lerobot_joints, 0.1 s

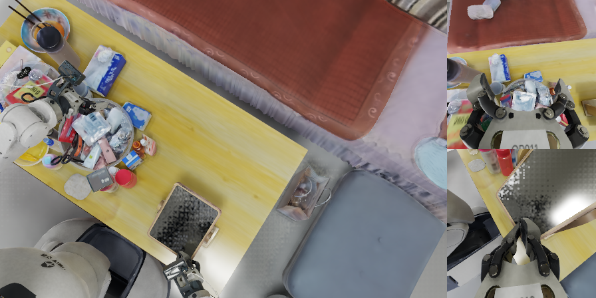R joints -149 -35 125 -128 -43 -44 20, 283 -230 107, 44 74 -51, 86 -51 1, 0. L joints 62 -61 -77 -111 58 16 -77, 557 246 265, 79 -11 -60, -13 -99 1, 126. Camera 414 -292 1466, 16 9 -98, 54 -84 1
{"right_j1.pos": -149.5, "right_j2.pos": -35.3, "right_j3.pos": 125.3, "right_j4.pos": -128.1, "right_j5.pos": -42.8, "right_j6.pos": -43.6, "right_j7.pos": 19.9, "right_grip.pos": 0, "left_j1.pos": 62.4, "left_j2.pos": -61.3, "left_j3.pos": -77.1, "left_j4.pos": -111.4, "left_j5.pos": 58.0, "left_j6.pos": 15.7, "left_j7.pos": -77.0, "left_grip.pos": 100}

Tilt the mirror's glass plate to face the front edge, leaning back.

{"right_j1.pos": -146.9, "right_j2.pos": -33.0, "right_j3.pos": 119.9, "right_j4.pos": -121.6, "right_j5.pos": -48.4, "right_j6.pos": -44.0, "right_j7.pos": 11.5, "right_grip.pos": 0, "left_j1.pos": 62.4, "left_j2.pos": -61.3, "left_j3.pos": -77.1, "left_j4.pos": -111.4, "left_j5.pos": 58.0, "left_j6.pos": 15.7, "left_j7.pos": -77.0, "left_grip.pos": 100}
